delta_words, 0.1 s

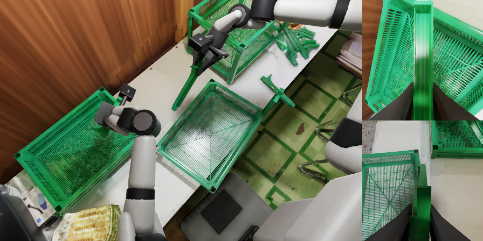R 49 568 418, -46 75 -47, -73 -2 69, 20. L -235 678 299, -42 85 31, 82 50 -26, 20. Camera 861, 0 92 40, 100 0 0

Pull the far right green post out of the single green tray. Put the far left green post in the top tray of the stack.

R left 4 down 4 near 14 tipnear 4 cw 1 tipleft 2 close 20 L left 12 down 10 away 6 tipaway 4 ccw 8 tipright 6 close 20
